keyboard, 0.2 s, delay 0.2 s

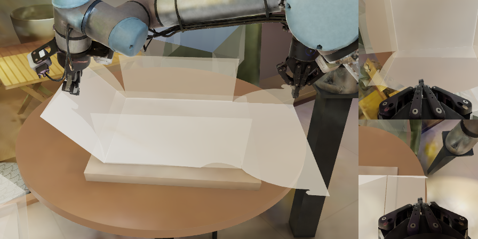R 320 488 937, 0 99 10, 100 0 -4, 0. L -262 462 887, -20 90 39, -9 37 -92, 0. Camera 604, 1 52 85, 100 -1 0

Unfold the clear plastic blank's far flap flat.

R> d1 r2 w12 i1 x1 L> a6 f8 w1 k1 x1
